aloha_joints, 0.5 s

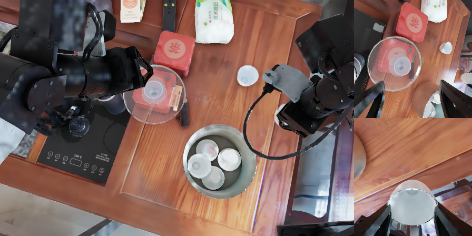R joints 17 97 80 -74 0 -27, 286 -224 130, -1 -1 -100, 69 -72 0, 53. L joints -22 94 86 -50 16 -32, 366 110 208, 35 -45 -82, -1 -88 48, 71. Camera 173 38 630, 24 -2 -97, -6 -100 1
[-0.386, 1.648, 1.495, -0.872, 0.286, -0.553, 0.73, 0.292, 1.686, 1.389, -1.288, 0.003, -0.466, 0.54]

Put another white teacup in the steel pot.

[-0.386, 1.648, 1.495, -0.872, 0.286, -0.553, 0.73, 0.565, 1.603, 1.480, -1.470, -0.014, -0.145, 0.48]
